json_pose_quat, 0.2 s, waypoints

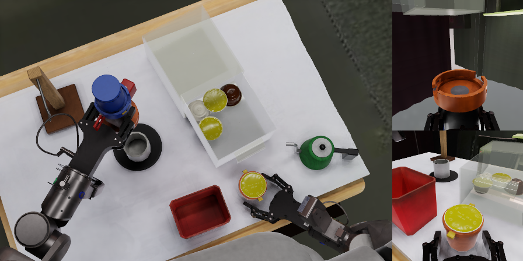R 208 -185 24, 79 55 -28, 57 -82 0, 67. L 428 28 262, 64 -77 -1, 77 64 0, 48. Camera 97 9 1214, 24 -10 -97, -39 -92 0
{"right": {"position": [0.208, -0.185, 0.024], "rotation": [0.179, -0.763, -0.241, -0.573], "gripper": 0.067}, "left": {"position": [0.428, 0.028, 0.262], "rotation": [0.638, 0.298, 0.643, -0.300], "gripper": 0.048}}

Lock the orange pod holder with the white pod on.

{"right": {"position": [0.214, -0.181, 0.022], "rotation": [0.179, -0.763, -0.243, -0.572], "gripper": 0.068}, "left": {"position": [0.428, 0.028, 0.261], "rotation": [0.638, 0.299, 0.643, -0.300], "gripper": 0.034}}
